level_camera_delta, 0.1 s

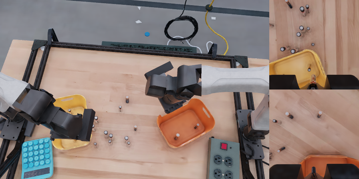R 138 825 324, -14 95 28, 87 -2 50, 7. L -212 829 233, 30 95 -3, -12 1 -99, 11. Camera 967, 2 90 44, 100 -2 0

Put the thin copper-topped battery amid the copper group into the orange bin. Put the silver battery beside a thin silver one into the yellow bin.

R517530478501504502493 L482523507499484496489
